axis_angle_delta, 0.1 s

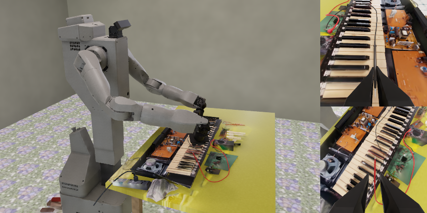R 677 -239 155, -26 52 -81, 89 45 0, 27. L 599 171 60, -3 -74 -67, -100 4 0, 7. Camera 942 -1719 927, -29 89 -34, 95 31 0

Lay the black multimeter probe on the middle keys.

right position: 0.3 -0.1 -1.2; rotation: 0.82 -0.38 -0.43 0.8; gripper: 2.7
left gripper: 0.1
